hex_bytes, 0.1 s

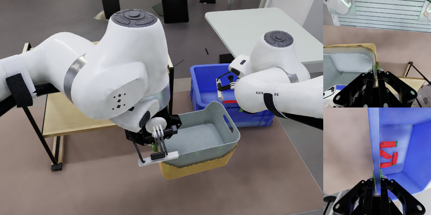R 290 674 637, -2 97 26, -6 -26 96, 15. L -13 526 368, 8 100 2, -96 8 -26, 7. Camera 806, 0 73 69, 100 0 0

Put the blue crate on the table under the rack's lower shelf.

8018107C1800800800FEF80385C75E7FD7F4786FFA
